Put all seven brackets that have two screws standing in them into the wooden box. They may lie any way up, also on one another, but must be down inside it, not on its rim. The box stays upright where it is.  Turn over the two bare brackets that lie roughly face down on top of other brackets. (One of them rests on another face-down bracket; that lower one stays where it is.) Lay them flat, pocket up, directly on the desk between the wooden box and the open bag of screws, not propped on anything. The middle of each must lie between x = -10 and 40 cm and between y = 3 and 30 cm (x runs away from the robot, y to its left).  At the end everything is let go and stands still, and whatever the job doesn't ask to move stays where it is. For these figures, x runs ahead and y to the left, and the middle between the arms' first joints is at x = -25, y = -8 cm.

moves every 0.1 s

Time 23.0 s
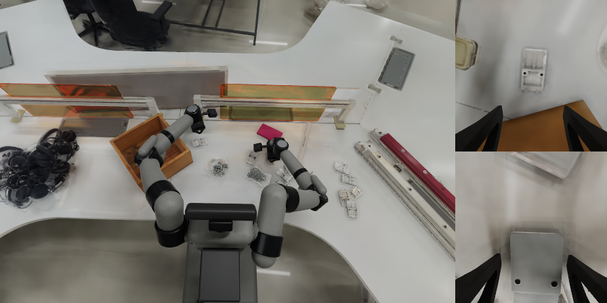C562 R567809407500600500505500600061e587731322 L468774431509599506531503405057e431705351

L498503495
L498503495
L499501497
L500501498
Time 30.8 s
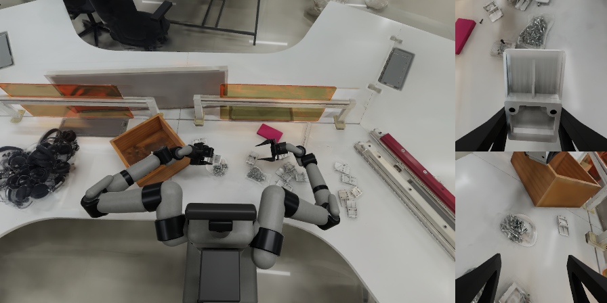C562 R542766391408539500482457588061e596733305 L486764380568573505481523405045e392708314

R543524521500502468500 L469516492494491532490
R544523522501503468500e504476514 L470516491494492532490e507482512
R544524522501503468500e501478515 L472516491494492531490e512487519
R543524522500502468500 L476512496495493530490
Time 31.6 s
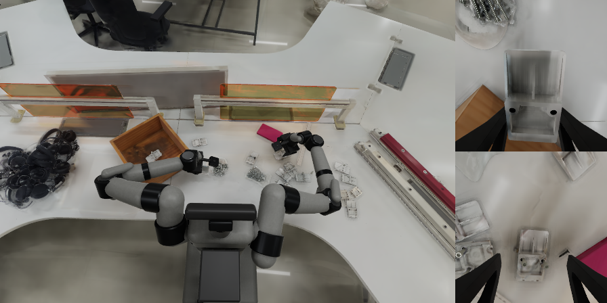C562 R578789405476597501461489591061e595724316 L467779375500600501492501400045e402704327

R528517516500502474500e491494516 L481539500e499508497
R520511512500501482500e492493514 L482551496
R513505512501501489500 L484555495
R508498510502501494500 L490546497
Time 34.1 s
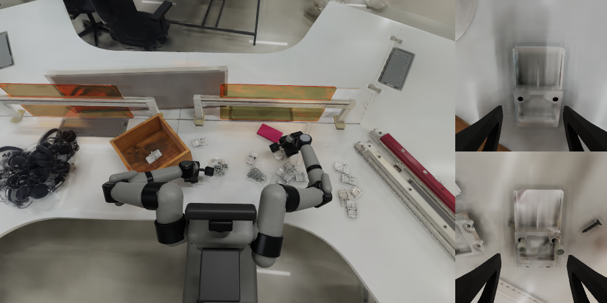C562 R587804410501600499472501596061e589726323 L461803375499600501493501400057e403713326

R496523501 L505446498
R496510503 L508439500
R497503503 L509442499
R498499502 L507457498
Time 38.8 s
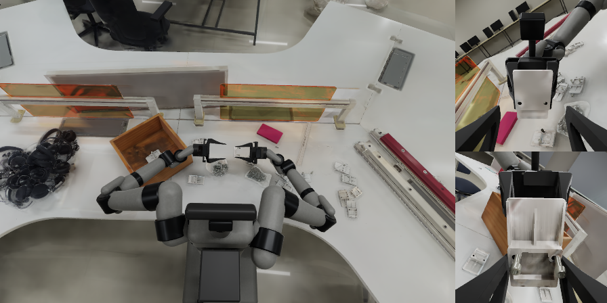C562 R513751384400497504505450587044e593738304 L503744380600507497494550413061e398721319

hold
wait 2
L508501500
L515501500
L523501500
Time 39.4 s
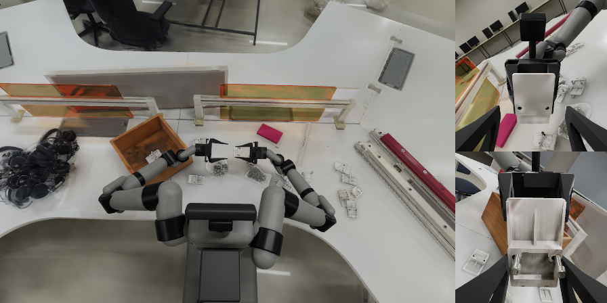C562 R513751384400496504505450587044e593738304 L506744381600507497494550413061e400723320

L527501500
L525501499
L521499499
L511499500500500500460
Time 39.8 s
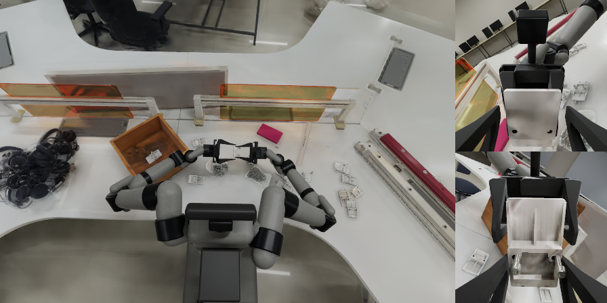C562 R513751384400496504505450587044e593738304 L514745380600506497494549413054e403727322

L504498500500499501460
L501499500500499501460
L501500500500499501460
L500501500500500500460
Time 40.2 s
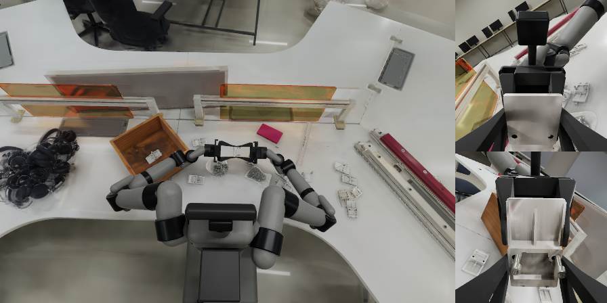C562 R513751384400496504505450587044e593738304 L515745380600507497494549413044e403727323

L500500500500500500460
R500501500500500500519
R500501500500500500519
R500501500500501500517
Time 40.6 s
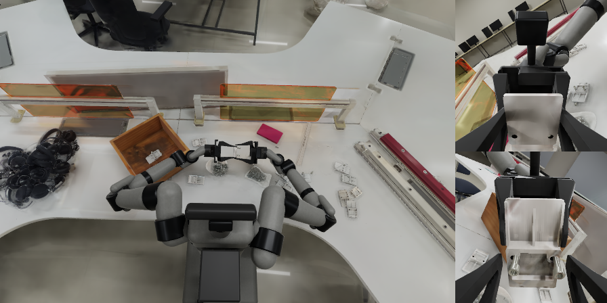C562 R513751384400496504505450587060e593738304 L515745380600507497494549413044e403727323

hold
hold
hold
hold
R509501500 L491500500
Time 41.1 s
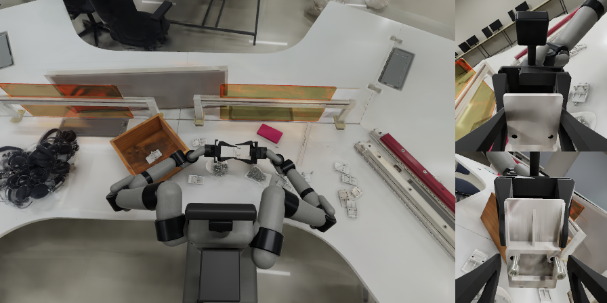C562 R513751384400496504506450587061e594737303 L515745380600507497494549413044e402726322

R519502500 L481499500
R531505500499501495500 L461502504496495507490
R539510501497502491500 L447506506491491513490
R547518499495505482500 L435509510488487519490
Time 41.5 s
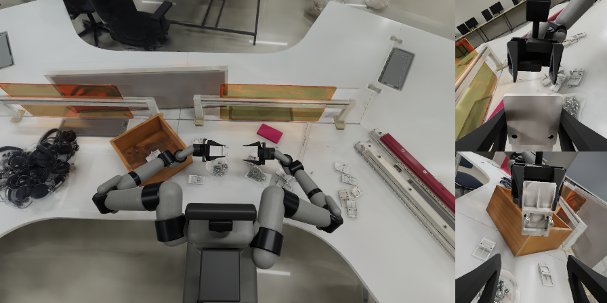C562 R524753383400504506503452588061e598730301 L499746383598518505497541409044e396714317

R552526498493507474500 L431509513486484523490
R556529497492508470500 L429510512485484524490
R556529497492507469500 L430509511485484523490
R556530496491507469500 L431510510484484523490
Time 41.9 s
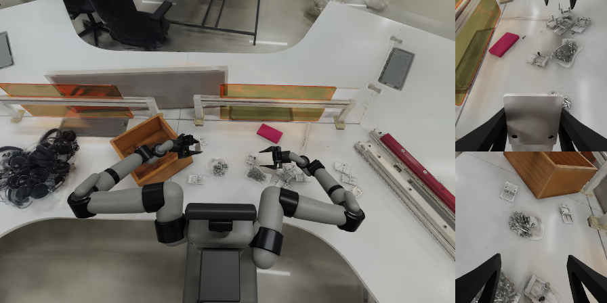C562 R545766381411543512495464593061e604708298 L470750390583552520509523403044e392691308

R556528497492508469500 L432509509484484523490
R557526497492508469500 L432507510485485522490
R557527495492508470500 L431507511485484522490
R557527496492507470500 L431506512484483522490
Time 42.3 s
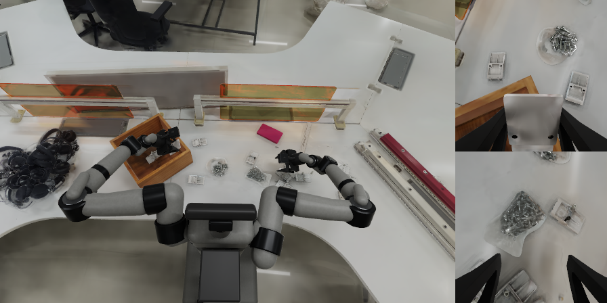C562 R568777378439578513494479598061e604692298 L442755395555580522528507404044e392682304

R557527495492507470500 L433506511484484522490
R555525496492508470500 L435507513485485522490
R555523497492507470500 L438508512485485521490
R549521497493506473500 L441512512485485520490
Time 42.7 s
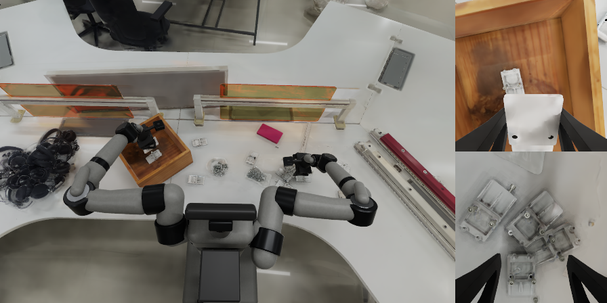C562 R592788376478597507498493600061e603689298 L413759400519597512548501412044e393686310

R543522495493506477500 L444516512485485519490
R526517496495504484500 L457524511489489513490e505534528
R517512498497503490500 L468531510493494508490e506532522
R507505499498502496500 L473550507495497503490
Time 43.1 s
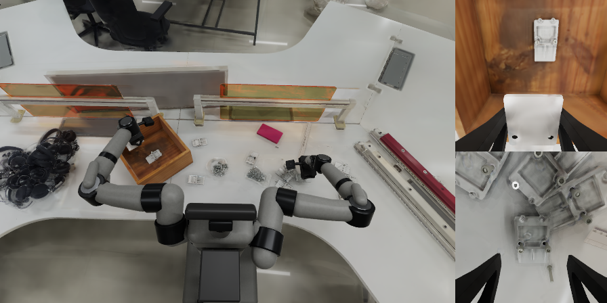C562 R602794374499600501502499600061e604694298 L393767406499600503560503420044e396697320

R502501500 L475564505496499500490
R501499501 L483562504
R502499502 L487552505
R501499502 L494538505
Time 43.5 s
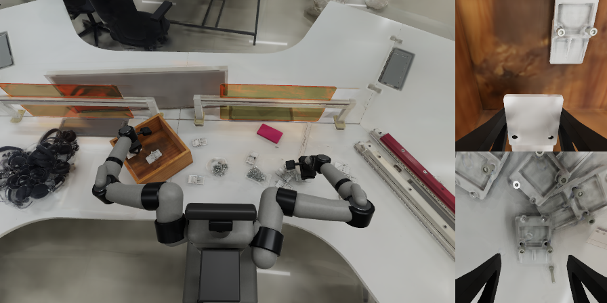C562 R602794374499600500503500600061e604694298 L385789408499600499561500420044e399710325

L498530504
L502525501
L502522501
L501513500
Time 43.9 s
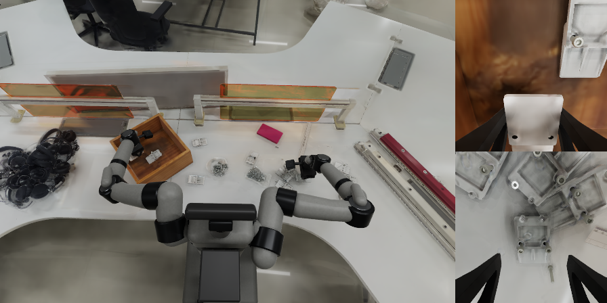C562 R602794375499600500503500600061e604695298 L385798409499600499560500420044e401715327

L500506499
hold
hold
hold
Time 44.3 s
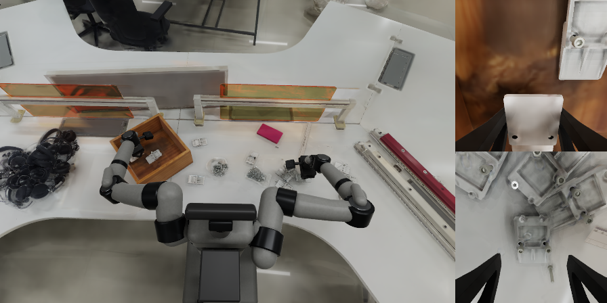C562 R602794375499600500503500600061e604695298 L385799408499600499560500420044e401716327

R503509499500497500500 L500501501501500500515
R506518499500495500500 L500501500501500500515
R505527497500495500500 L500500500500500499513
R501531497499496501500
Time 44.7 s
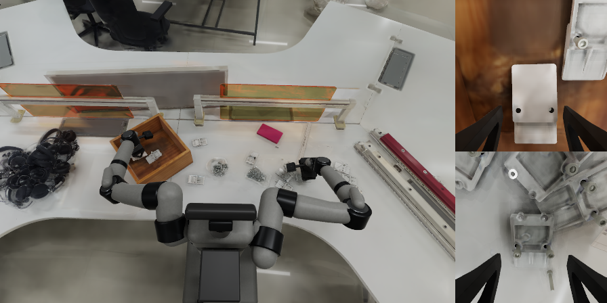C562 R605801375501600501498500600061e605702298 L385798409499600501560501420057e401716327

R499527498
R498523499
R497512499
R498504500
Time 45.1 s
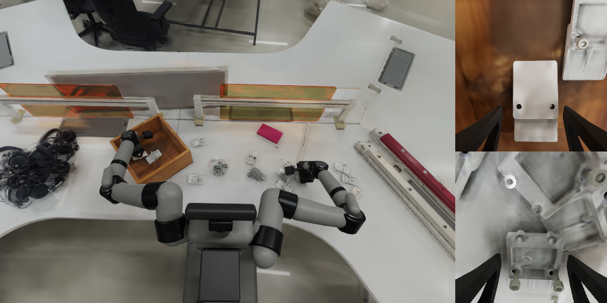C562 R605808374500600500497500600061e605711297 L385798409499600501560501420057e401716327

hold
hold
hold
hold
hold
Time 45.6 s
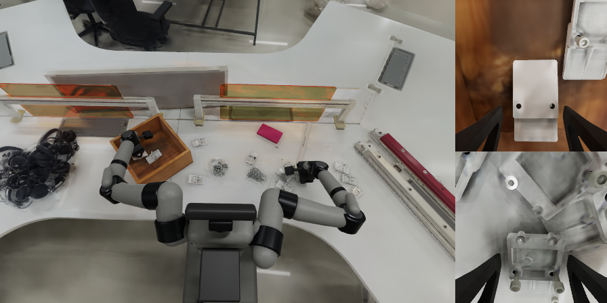C562 R604808374500600500497500600061e605711297 L385798409499600501560501420057e401716327

hold
R500499500501500500460 L501491500
R500499500501500500460 L500481500
R500490500500500500460 L504462498
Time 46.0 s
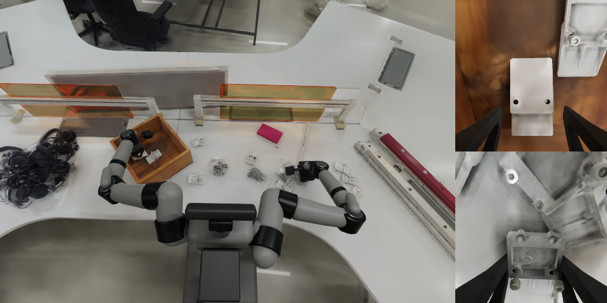C562 R605808374500600500497500600045e605709297 L386795408500600499560499420057e400713326

R499481500500501500460 L508446497
R499467501501499503460 L515436495
R500460501502498507460 L519434493
R499463501503497510490 L525446492501501501500
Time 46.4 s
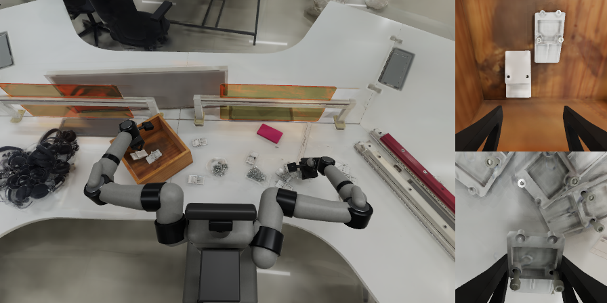C562 R603796374492600501494499600045e605697298 L394771406500600500560500420057e396700321

R496470502504498512490 L528457492502501499500
R476473501505497518490 L536470491506507491500
R456469501505496522490 L541478490511512485500
R444466504507495525490 L545486490515514482500
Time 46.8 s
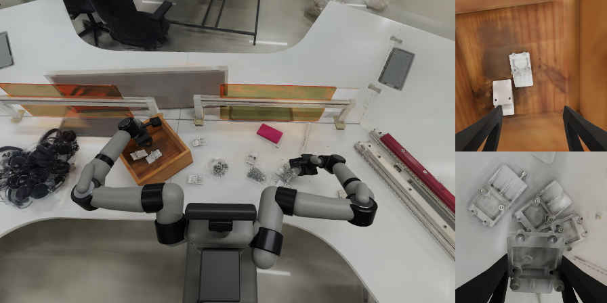C562 R591784375465594507491489599045e603689298 L412759403519598510549500413057e393691313

R439466505508495527490 L551493487514514481500
R436470503507495529490 L557497487514515480500
R434471503506494529490 L559497488514515480500
R431470503507494530490 L559497488514515479505
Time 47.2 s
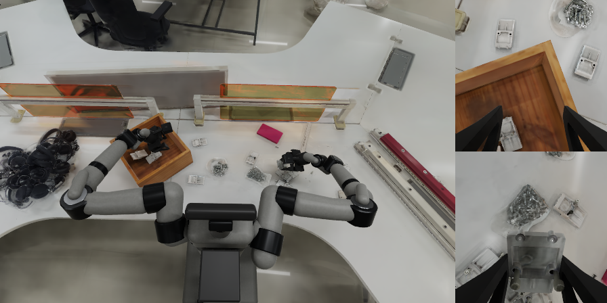C562 R567772377432572512489474596045e604691298 L437756398552583521528506404058e391684306

R432469502507494530490 L560496488515515479505
R433469502506494530490 L561496488515515479500
R432468502506494530490 L562496488514515478500
R431468501506494531490 L564496489514515478500
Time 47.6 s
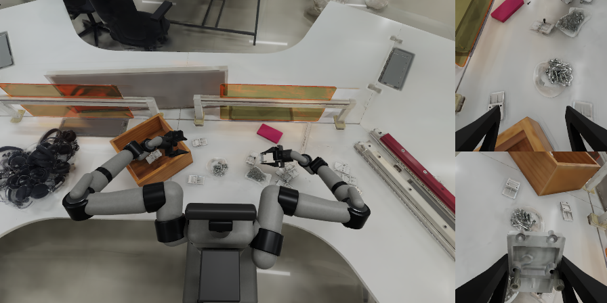C562 R541759380409539512495460591045e604704299 L461753393579558521511520403061e391691307

R432469500506493531490 L566497488514516478500
R437472499505494529490 L567496488515517477500
R442472499505494527490 L567495489515516476500e508574516
R458478498504496520490e482550504 L560495491514514478500e516576514
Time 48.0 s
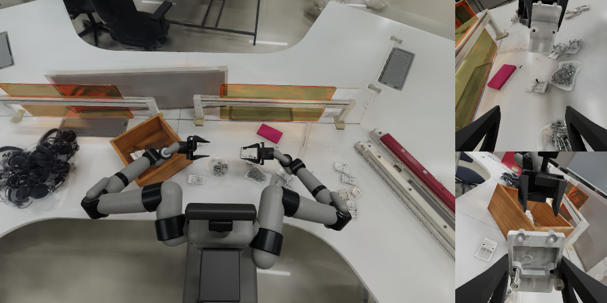C562 R518748381400502506504451587045e600725302 L487750387596526508497539408061e393713313

R471485499502497514490e485537502 L556495490512514480500
R486495499501498506490 L541497492508510486500
R493498500 L530495495506507490500
R499502500 L514498497503504496500
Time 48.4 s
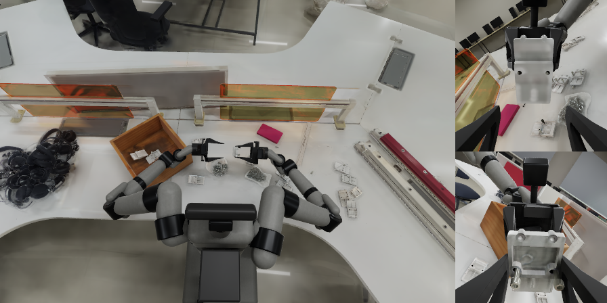C562 R513745381400493503506449586045e596733303 L501749384600507498494549413061e400731316

R499501499 L505499499
L501501498
hold
hold
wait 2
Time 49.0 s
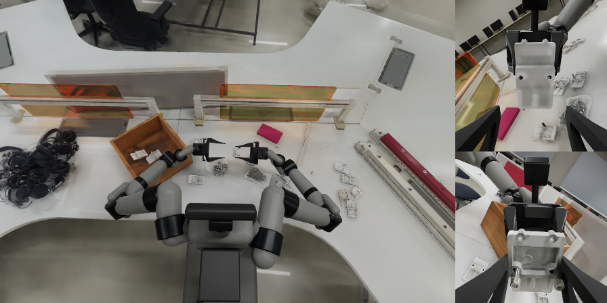C562 R513745381400494503506450586045e596733303 L502749384600506497494549413061e401733317

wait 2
L508502500
L516504500
L525503501
L528501502
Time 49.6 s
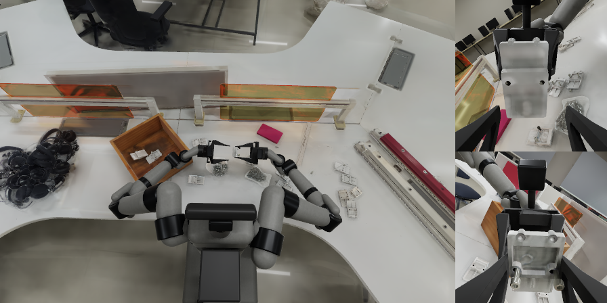C562 R513745381400494503506450586045e596733303 L508752382600508495492549413061e404736318

L524499503
L519498504
L510498505501498499460
L504497504501498499460
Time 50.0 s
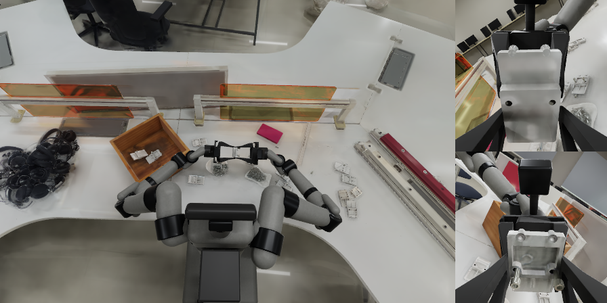C562 R512746380400494502505450586045e596733303 L514752383600507497493549413046e407739320

L501498501500500499460
R501499502 L501499501500500500460
R501498502 L501498501500500500460
R500498501 L501498501500500499460
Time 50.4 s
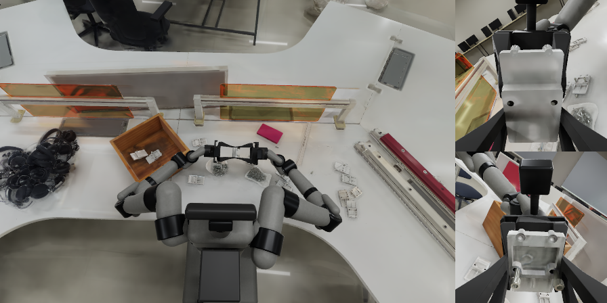C562 R512746380400494502505450586045e596733303 L514752383600507497494550413044e407739320

R500499500500501500518 L501498501
R500500501499501500518
R500499500499500500516
hold
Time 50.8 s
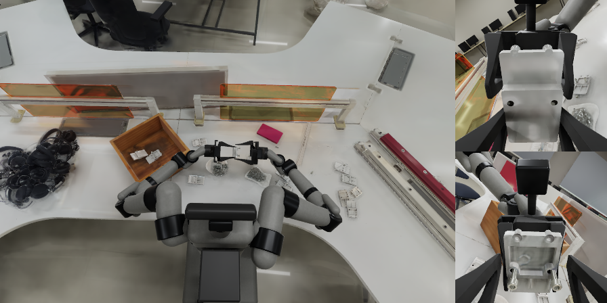C562 R512745381400494504506450587061e596733303 L515752383600507497494550413044e407739320

hold
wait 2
R510501499 L490499500
R520502500 L479499500
R526505499500502498500 L458502503496495508490
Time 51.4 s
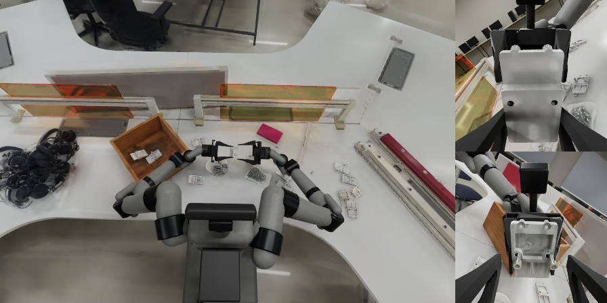C562 R517745380400494503505451587061e598729302 L509751384600508497494548413044e404735318

R528510499498504495500 L445505504491490515490
R530517495493507488500 L434507505487485521490
R532522493489511483500 L430505509486483524490
R535527490486514477500 L428505509485483526490
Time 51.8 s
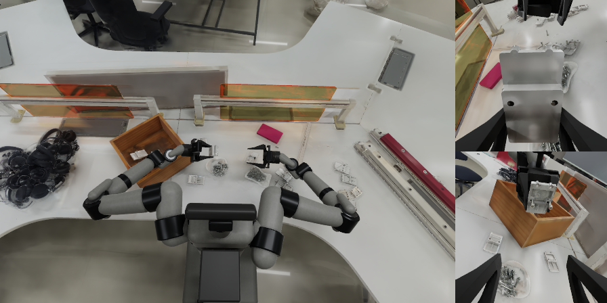C562 R528752378402512514508460591061e603713298 L485754386592537511500530405044e392710311

R538531489484515475500 L428504509486483526490
R540533486483514474500 L428503507486483526490
R540533487484514474500 L429504506485483525490
R540528489485514474500 L430504505485483525490
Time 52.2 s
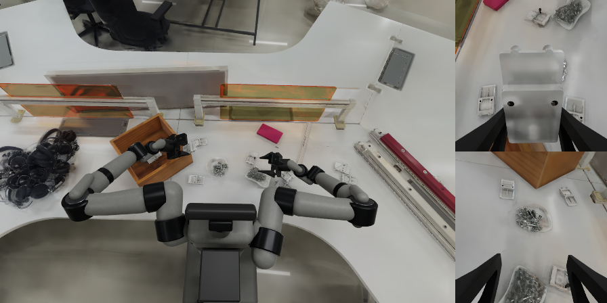C562 R543765373417550525517479596061e602685297 L456757390568570520516513402044e391687305

R539528489485514475500 L431502505485483524490
R540528488485515475500 L431500506485484524490
R541529488486515476500 L430500507486484524490
R541528487485515476500 L431502507486484524490
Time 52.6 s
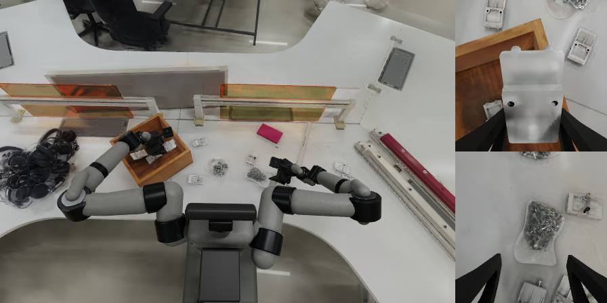C562 R560777367446581524532494594061e598673297 L427759393533593515537501407044e391683305

R540528488485515476500 L435503506485484523490
R535525490486514476500 L440507505486484522490
R534527488485514476500e510522503 L444512504486484521490
R528525489486512479500e514534503 L458519501489488515490
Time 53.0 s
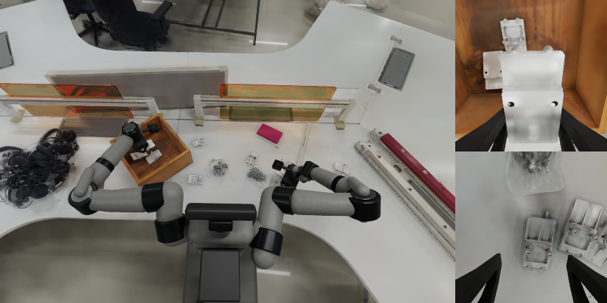C562 R576788361483598510551500586061e599676298 L401762395499600499557500418044e391693312

R521523492489511483500 L470523501493493510490
R514517495493508488500 L473537497497497505490
R508515494494505492500 L472550494
R504508499498502496500 L476557490
